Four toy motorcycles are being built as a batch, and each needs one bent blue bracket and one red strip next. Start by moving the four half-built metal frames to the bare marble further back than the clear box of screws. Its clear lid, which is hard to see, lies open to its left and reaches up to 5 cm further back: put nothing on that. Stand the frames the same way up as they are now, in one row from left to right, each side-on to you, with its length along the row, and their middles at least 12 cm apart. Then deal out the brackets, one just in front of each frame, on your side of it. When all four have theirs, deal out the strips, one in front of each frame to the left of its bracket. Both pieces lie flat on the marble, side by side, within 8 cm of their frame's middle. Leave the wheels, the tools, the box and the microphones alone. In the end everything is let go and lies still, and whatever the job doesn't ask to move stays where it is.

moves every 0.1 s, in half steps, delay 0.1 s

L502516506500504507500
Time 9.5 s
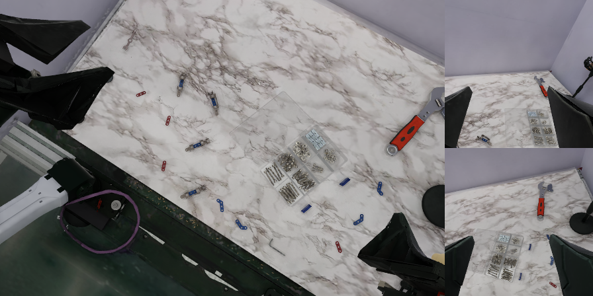C578 R561590241555517582580516443087 L460576299578475558552474419087

L505532511499508513500
L510560522501514523500
L516580525499522532500
L522592524499528536494
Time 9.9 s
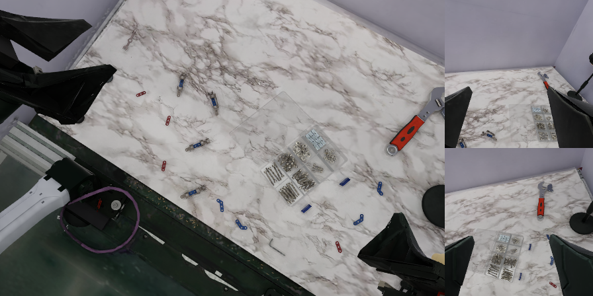C578 R561590241555517582580516443087 L459581302579480558553476419087

L525590520501532539494
L523590514504534540493
L520588513506534539500
L515590516506532539500
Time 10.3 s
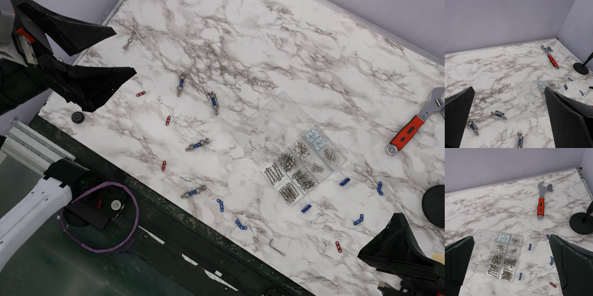C578 R561590241555517582580516443087 L462595308587498549547482414080

L515592519506532539500
L511592521508530538495
L510592522508530538495
L507586522509530537494
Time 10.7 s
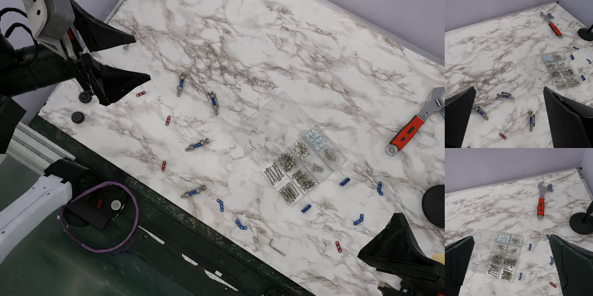C578 R561590241555517582580516443087 L465610312592516536538488408077

L507582522510530538500
L505574523512530537500
L505564523515530535500
L508564521514532534495
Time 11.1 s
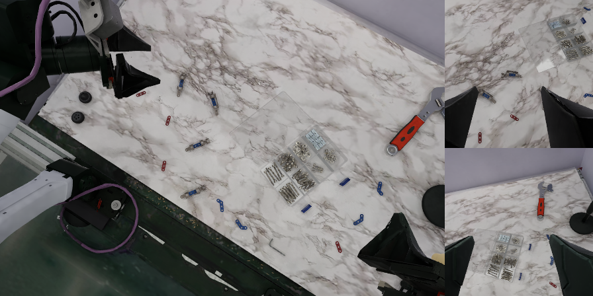C578 R561590241555517582580516443087 L467628319590538523527493404073

L508568521513530535495
L510570522513530535495
L507572526513530535500
L507570529511528536500
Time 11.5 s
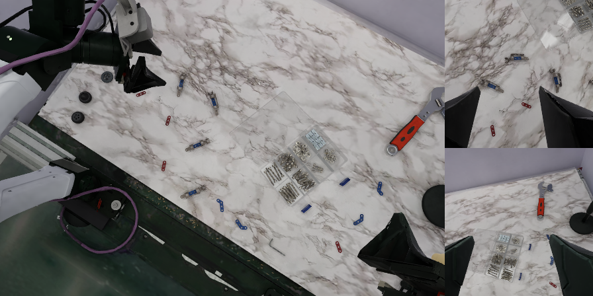C578 R561590241555517582580516443087 L468640322585551512516496401067

L505572530511528536500
L507572529511528536495
L505572530511528536495
L506572532510526534494
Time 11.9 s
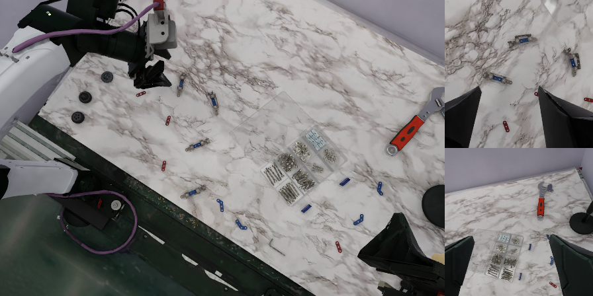C578 R561590241555517582580516443087 L470654326575566502504498400064

L505568530510524531500
L501544521510518522500
L499536517508518521500
L500526514507516519500
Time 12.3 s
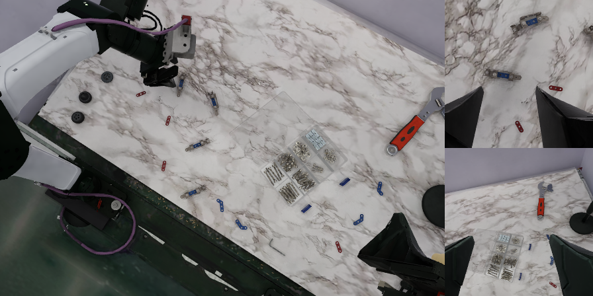C578 R561590241555517582580516443087 L470666330564576495494499400060

L502526515506516517500
L501526509504516517500
L499516506501512513500
L500510504503512512500
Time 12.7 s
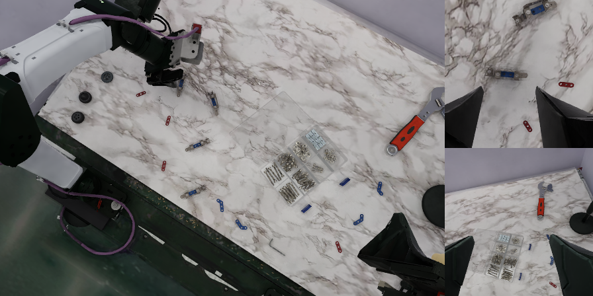C578 R561590241555517582580516443087 L470673332556582492487499401060

L502506503502512511500
L503506501502512511500
L502508499502510511500
L500508500500510512500
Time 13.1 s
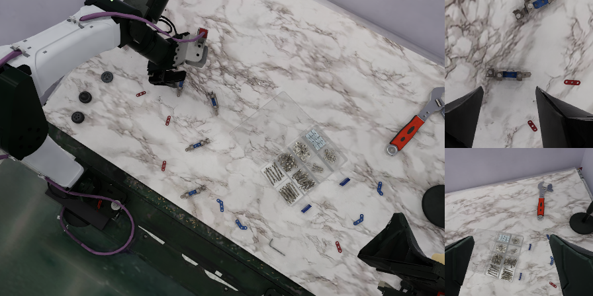C578 R561590241555517582580516443087 L471675333553585491484499401060

L500504500501510509500
L500500500500508507500
L499494498500506504500
L501490497
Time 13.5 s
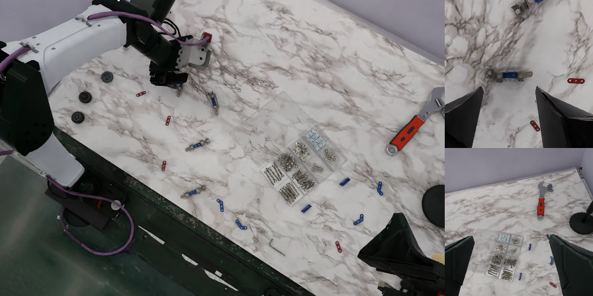C578 R561590241555517582580516443087 L470677333549587489482498402060

L503488498
L503488498
L503490498
L501496497
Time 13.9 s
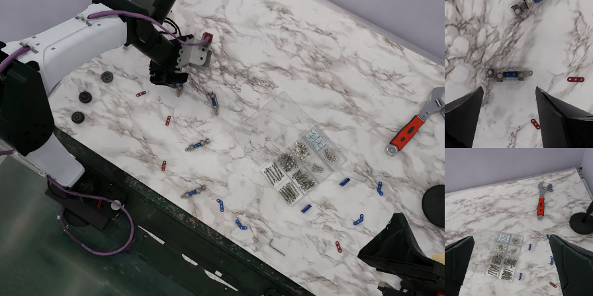C578 R561590241555517582580516443087 L471676333548587489480499402060

L498500497
hold
hold
hold
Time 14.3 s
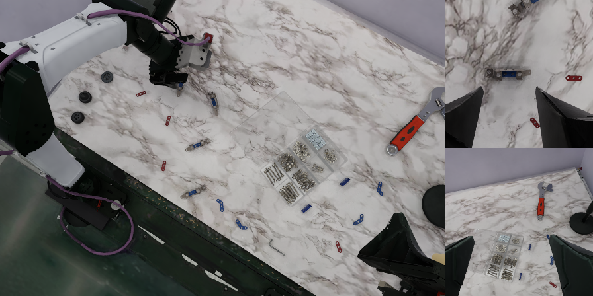C578 R561590241555517582580516443087 L470676332548587489479498402060

hold
L502514499
L502528499
L502530499
L501536497
L501536497
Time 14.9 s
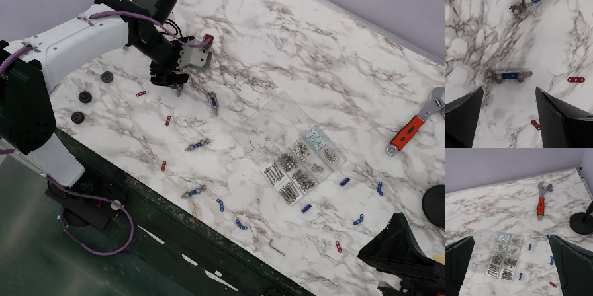C578 R561590241555517582580516443087 L471678333548587488479498402060

L501534497502498499500
L501528497
L501526497
L502526499
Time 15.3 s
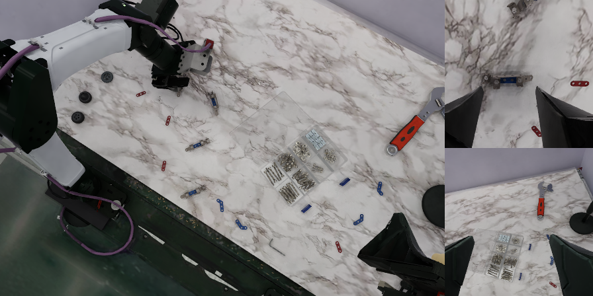C578 R561590241555517582580516443087 L471681332548587488479499402060

L500530500
L498532497
L498524497
L498516497
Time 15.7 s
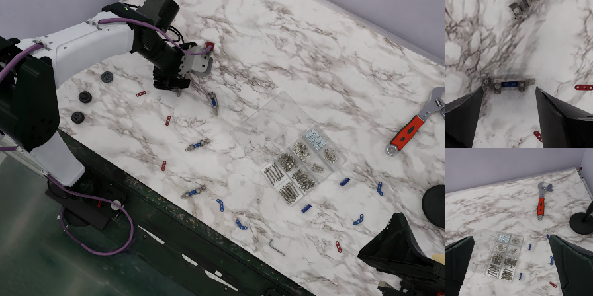C578 R561590241555517582580516443087 L471684333548587489479499402060

L498512497
L498512497
L497512495
L497510495
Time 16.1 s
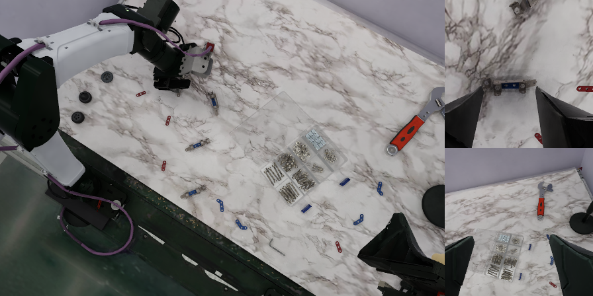C578 R561590241555517582580516443087 L471684333548587489479500402060

L499506498
hold
hold
hold
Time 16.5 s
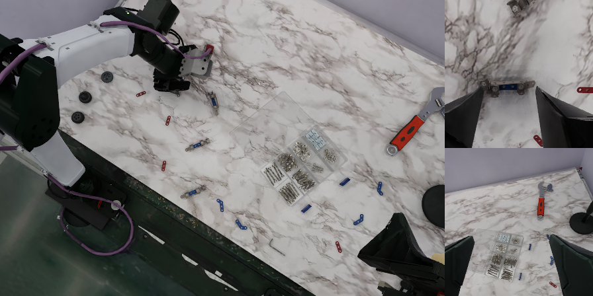C578 R561590241555517582580516443087 L471685332548587489479500402060

hold
L499500498498498501460
L499500498498498501460
L499500498498500501460
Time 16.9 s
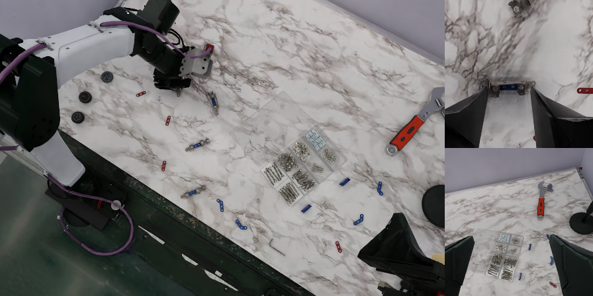C578 R561590241555517582580516443087 L471685332548587490480499402043

L499500498500500500462
L499500498500500500462
L499500498500500500462
L500490500
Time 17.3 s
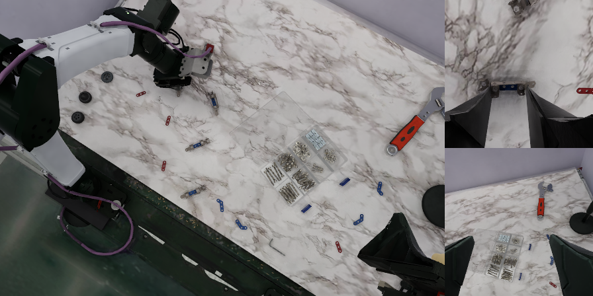C578 R561590241555517582580516443087 L471686332548587490480499402038

L500480500
L500470500
L500460500
L501460502
L503464505
L504468507
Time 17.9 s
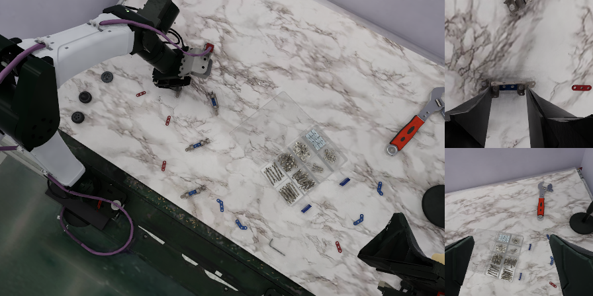C578 R561590241555517582580516443087 L470685331547587488480497402038

L504468507
L505468508505500497490
L506468510505500497490
L506470510507500496490
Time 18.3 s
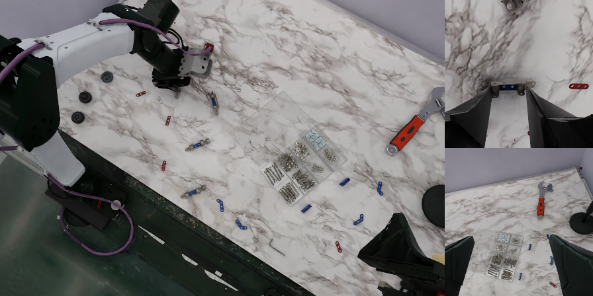C578 R561590241555517582580516443087 L470684331547588487480496402038

L504478507505500497490
L501490502
hold
L500504500
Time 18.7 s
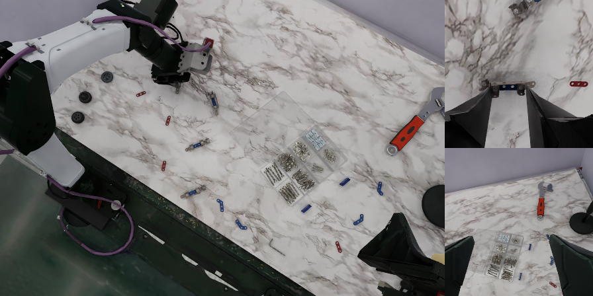C578 R561590241555517582580516443087 L471680332548587490480499402038

L500504500
L500504500
L500504500
L500504500
L500504500
L500504500
L500504500
L500504500
L501492502500490500490
L503478505500480500490
L510466512500466500490
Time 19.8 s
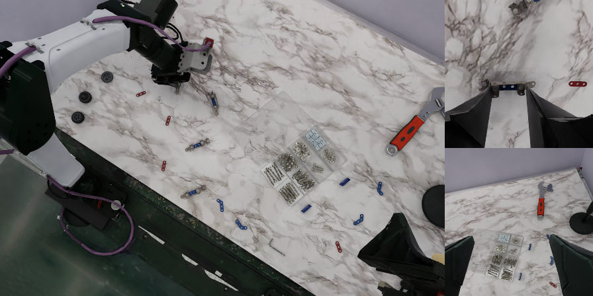C578 R561590241555517582580516443087 L471680332548587490482498402038

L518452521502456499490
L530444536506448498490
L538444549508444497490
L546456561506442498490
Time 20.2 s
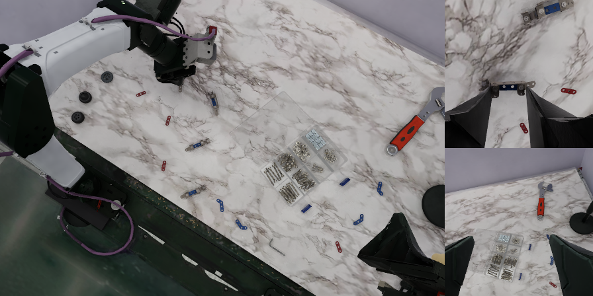C578 R561590241555517582580516443087 L473676334547588497501496400038

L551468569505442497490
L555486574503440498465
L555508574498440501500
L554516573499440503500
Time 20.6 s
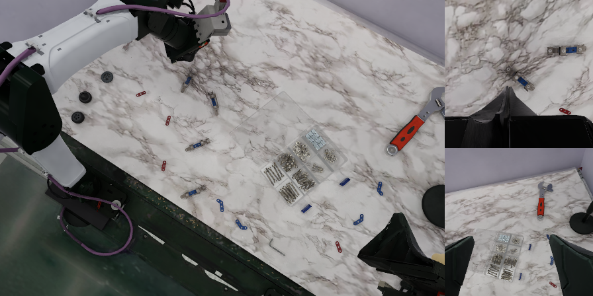C578 R561590241555517582580516443087 L481670343547588512526499404000

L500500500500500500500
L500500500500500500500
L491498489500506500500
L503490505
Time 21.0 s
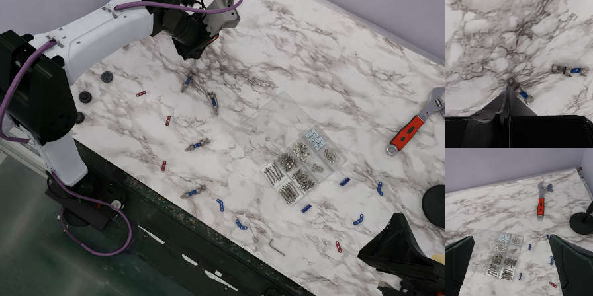C578 R561590241555517582580516443087 L484672345543589514536497407000

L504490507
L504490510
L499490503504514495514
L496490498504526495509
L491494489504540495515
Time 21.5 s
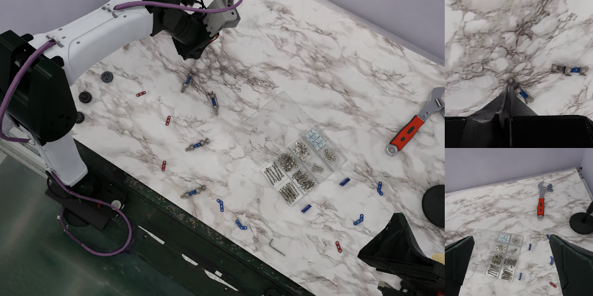C578 R561590241555517582580516443087 L484672345543589513535497406006

L485496484504548495505
L480498480504554495514
L476498477504556495510
L476502473502558496516
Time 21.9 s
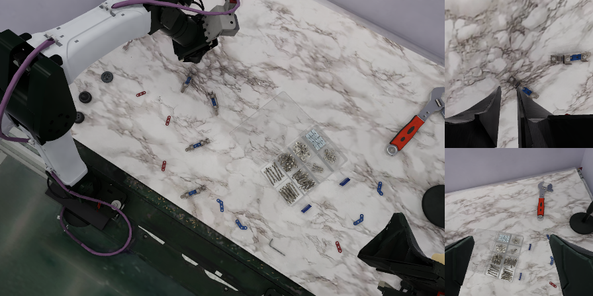C578 R561590241555517582580516443087 L483672344546588506515499401021

L475504468501560494509
L474506467500560496515
L474510467500560496509
L480508472498544497507
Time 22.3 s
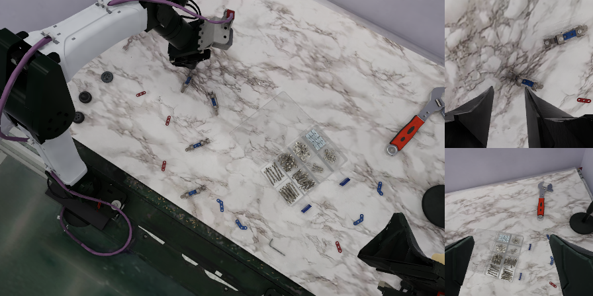C578 R561590241555517582580516443087 L481673341547588495489500401038

L481510474498540497510
L482514476498538497509
L482516476495538496507
L479518475495538496508
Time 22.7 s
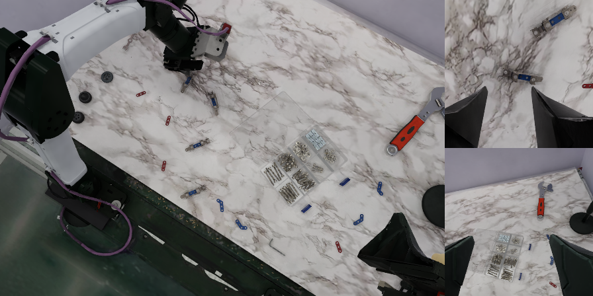C578 R561590241555517582580516443087 L479673338546588488471502404050

L479522475493538497507
L482524476492534498505
L486522478492524498500
L489518483490514499500
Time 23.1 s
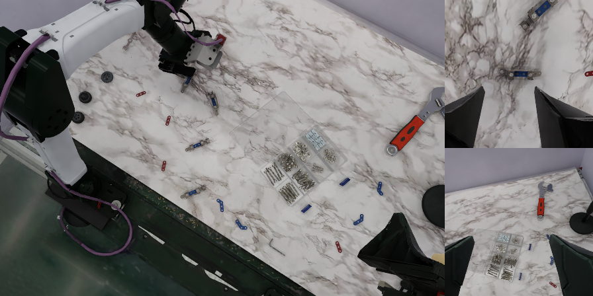C578 R561590241555517582580516443087 L477674336544588481455503411057

L491512487492508498500
L491512489492506498500
L492512491492504498500
L492512488490502499500
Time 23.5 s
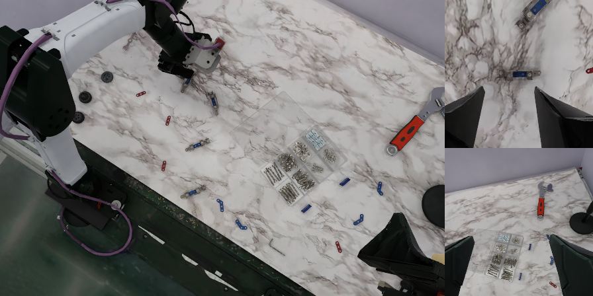C578 R561590241555517582580516443087 L478674336544587480452504412057

L492512491491502501500
L495510492494502502500
L497506492
hold
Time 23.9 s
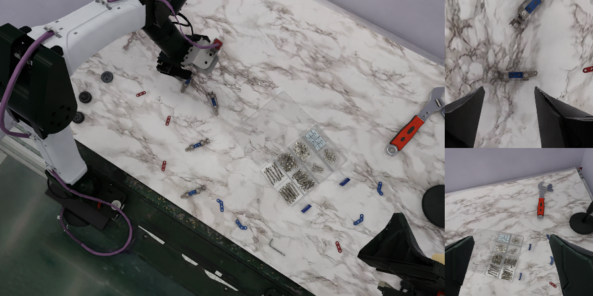C578 R561590241555517582580516443087 L477676335544587477451501413057

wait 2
L496514498498496501500
L492526495498492501500
L492528495498492501500
L494530499500492500500
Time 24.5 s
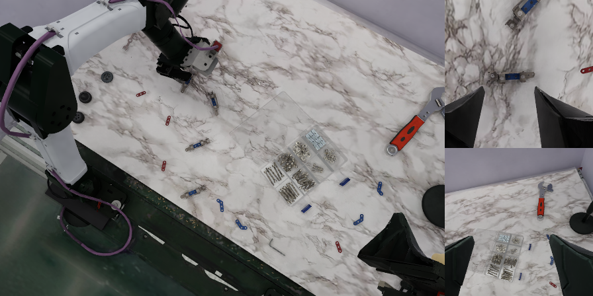C578 R561590241555517582580516443087 L476678334543587475451499413057

L502522506503494498500
L504520510503494498500
L503516508502494499500
L503518508502494499500
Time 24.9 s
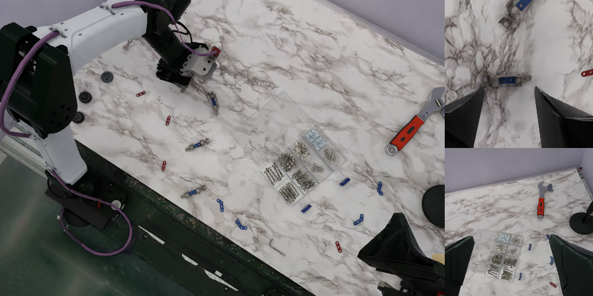C578 R561590241555517582580516443087 L475681333544587475452499412057

L502522506500494500500
L499528503500494500500
L499528503500494500500
L499522503500494500500
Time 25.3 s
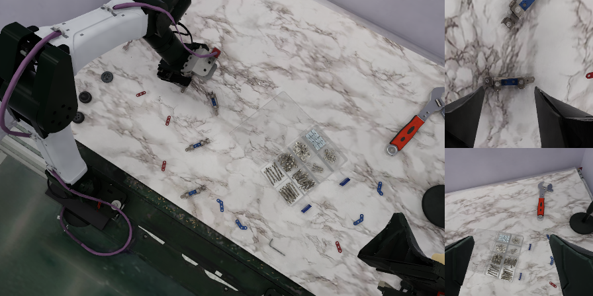C578 R561590241555517582580516443087 L475682334544587476452500412057

L500516504500494500500
L502512506500494500500
L500512504498494501500
L499512503498494501500
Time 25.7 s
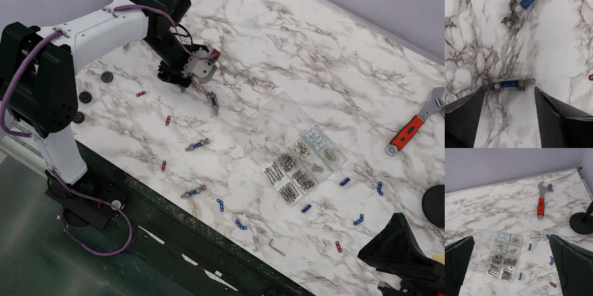C578 R561590241555517582580516443087 L476683334544587477452501412057

L499510503498494501500
L499508503
L498506501
hold
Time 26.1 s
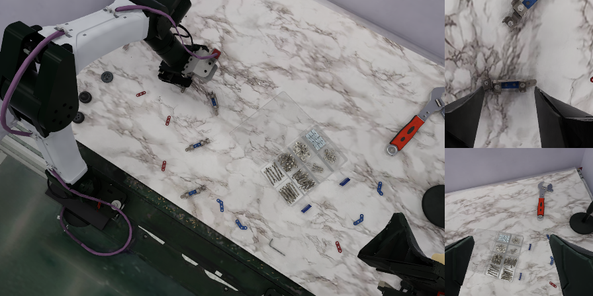C578 R561590241555517582580516443087 L476684334545586477453500411057

hold
hold
L500500500500500500460
L500500500500500500460
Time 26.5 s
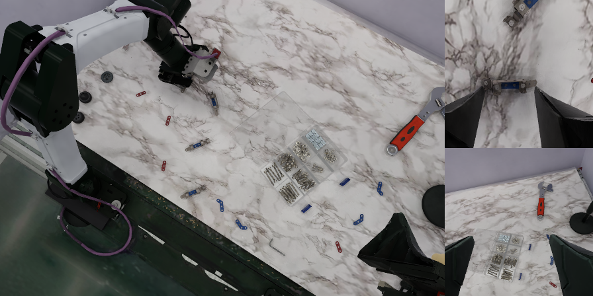C578 R561590241555517582580516443087 L475685334545586477454500411052

L500500500500500500460
L500500500500500500462
L500500500500500500462
L500500500500500500462
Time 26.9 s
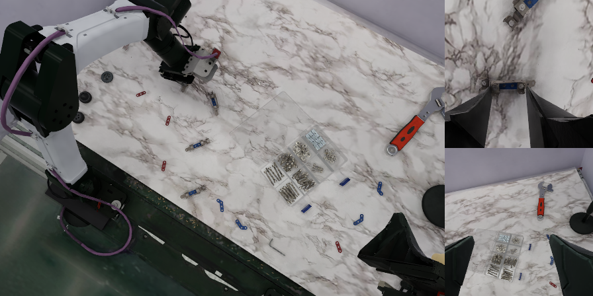C578 R561590241555517582580516443087 L475685334545586477454500411038

L500490500
L500480500
L499470498
L500460500
L502460503
L504462507
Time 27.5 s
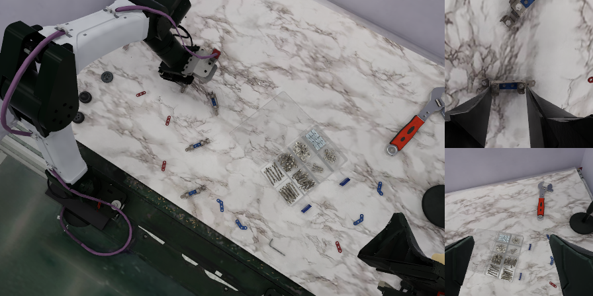C578 R561590241555517582580516443087 L475684334544587476454499411038

L503466505
L503470505
L503470505
L504472507
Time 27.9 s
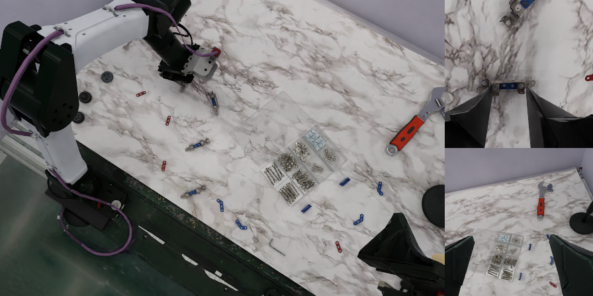C578 R561590241555517582580516443087 L475683334544587476454498411038

L503478505
L502482503
L501490502
L501496502
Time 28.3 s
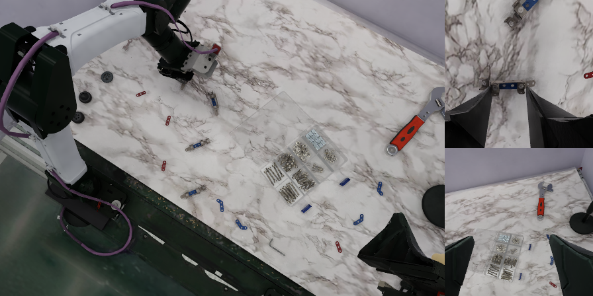C578 R561590241555517582580516443087 L475680334545586477454500411038

hold
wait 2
L501492502500488500490
L502480503498476501490
L508470509498460501490
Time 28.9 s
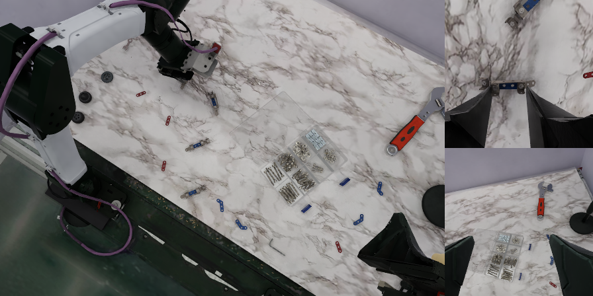C578 R561590241555517582580516443087 L475679334545586478456500410038

L511464514501450502490
L518470524501444502490
L522476531502442503490
L529488538500440504490
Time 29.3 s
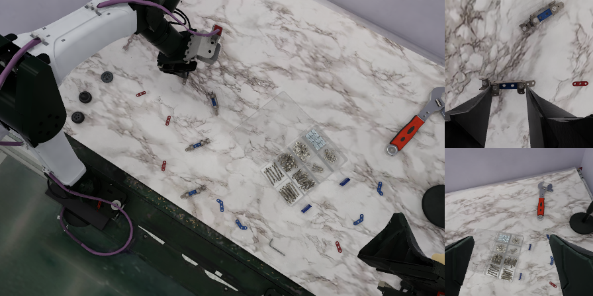C578 R561590241555517582580516443087 L477673336550586487477498403038

L536492548503440505490
L549490561505440504490
L557496570507440503490
L556510573503438505490
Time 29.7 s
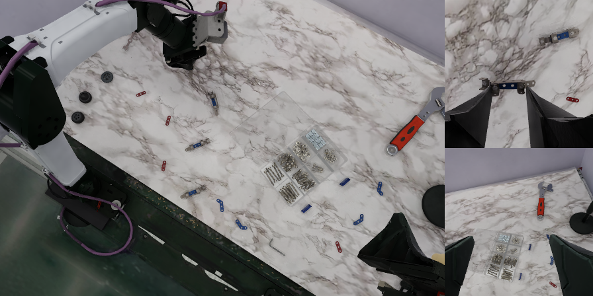C578 R561590241555517582580516443087 L480668341551586500505497400038

L551528569502438506490
L549534566500436507490
L550530568503436508490
L554524570504436507490
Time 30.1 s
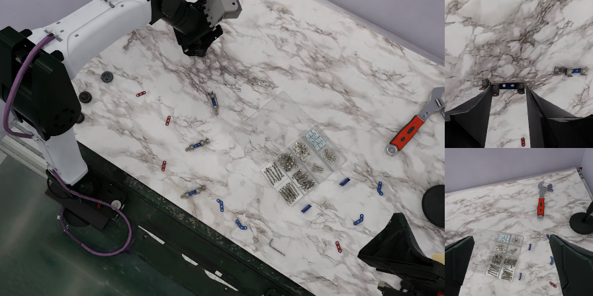C578 R561590241555517582580516443087 L487668350547587513533496406038

L555522572506436506490
L552526571503436505490
L549530569503436505490
L543538560503436508490
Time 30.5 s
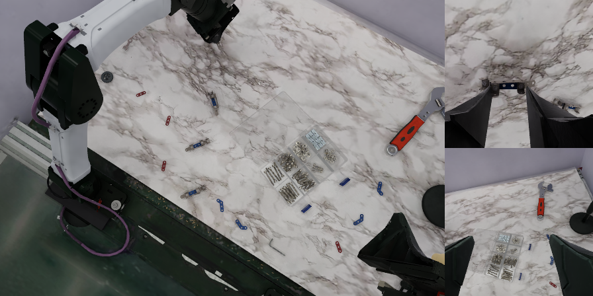C578 R561590241555517582580516443087 L495668360542587526558497419038

L535546551499436510490
L529558541499444510490
L523564533499454510490
L512564523500466512490
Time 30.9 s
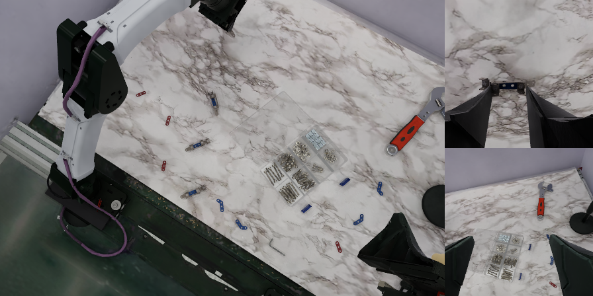C578 R561590241555517582580516443087 L501670367534587536577496437038

L508560516502478511490
L509552513505486508490
L509548511507492507490
L509550511507496507490
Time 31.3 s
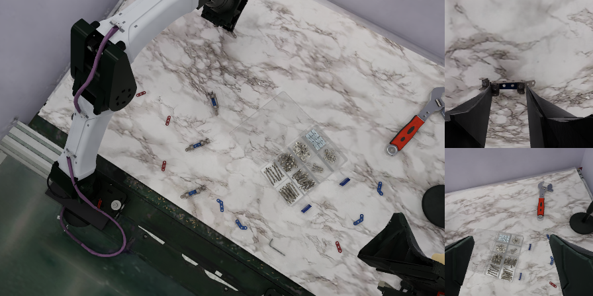C578 R561590241555517582580516443087 L501674369528589537584496445038

L511556510507496507490
L510560508507498507490
L510562508507498507490
L510556508507498507490
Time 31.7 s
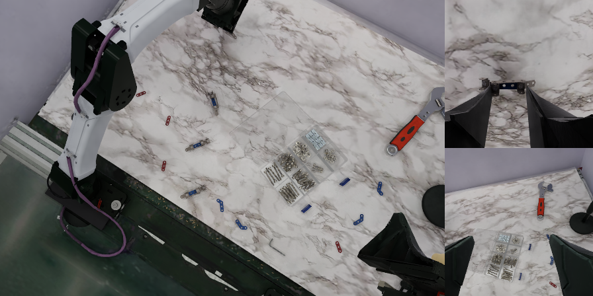C578 R561590241555517582580516443087 L501677369528589537584496446038

L511546510507498507490
L512540511509498506490
L511540510507498507490
L511540510507498507490
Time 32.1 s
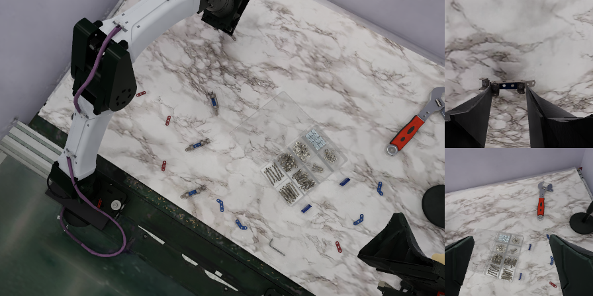C578 R561590241555517582580516443087 L501678369528589537584496446038

L511542510507498507490
L510536508506498506490
L506524506505498504490
L500508504
